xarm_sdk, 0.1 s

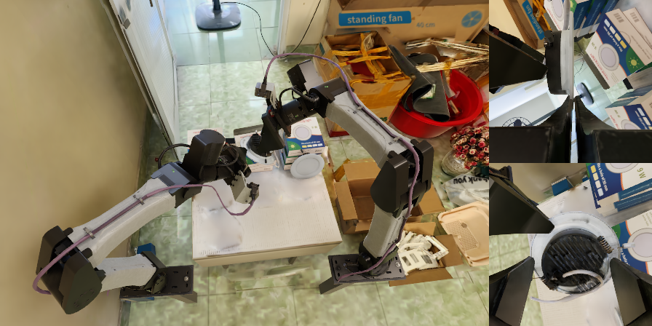R 324 -22 241, -5 85 -52, 89 -20 -41, 86. L 291 33 235, 44 -72 -55, -27 47 -84, 3. Camera -131 41 896, 51 -1 -86, -6 -100 -2
right.set_servo_cartesian([324.4, -21.9, 240.8, -141.9, -48.6, 47.1])
right.set_gripper_position(842)
left.set_servo_cartesian([290.6, 32.8, 235.1, -123.0, 0.8, -149.2])
left.set_gripper_position(27)

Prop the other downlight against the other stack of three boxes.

right.set_servo_cartesian([344.6, -55.2, 246.7, -146.6, -47.1, 49.9])
right.set_gripper_position(850)
left.set_servo_cartesian([286.2, 35.1, 230.0, -123.9, 0.2, -149.8])
left.set_gripper_position(0)
